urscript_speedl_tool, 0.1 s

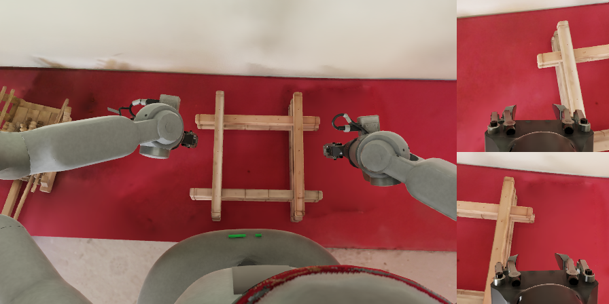R 290 1053 312, -5 94 34, 99 1 11, 60. L -129 1048 328, 2 98 21, 99 1 -14, 60. Camera 1247, 0 96 27, 100 0 0

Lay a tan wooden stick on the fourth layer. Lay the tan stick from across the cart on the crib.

speedl(in_tool([-0.020, 0.116, -0.033, 0.06, -0.04, -0.15]), a=5) # right
rq_move(98) # right
speedl(in_tool([-0.013, -0.119, -0.026, -0.04, 0.27, 0.09]), a=5) # left
rq_move(98) # left
